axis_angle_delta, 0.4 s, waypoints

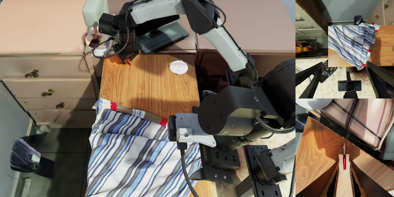R 454 -315 19, 7 -11 -99, -83 -55 1, 28. L 274 212 307, 47 -1 -88, 1 -100 1, 98. Camera 368 405 797, 0 -56 -83, -100 0 0

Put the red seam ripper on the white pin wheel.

right position: -0.3 0.0 -0.3; rotation: 0.30 0.67 0.68 0.7; gripper: 2.8
left rotation: 0.24 -0.87 -0.42 0.1
